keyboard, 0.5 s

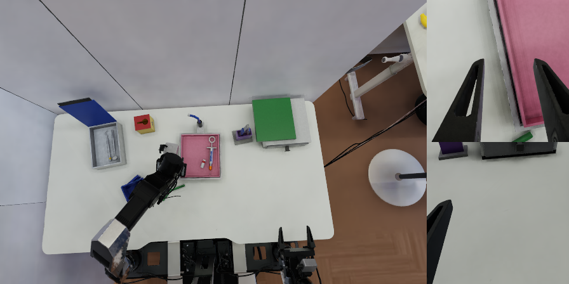R 285 850 -151, -2 3 100, 100 7 2, 97. L -151 852 110, 11 82 55, 98 0 -19, 39. Camera 960, -1 98 20, 100 1 0

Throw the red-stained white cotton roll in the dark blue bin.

L> d51 r4 s8 e4
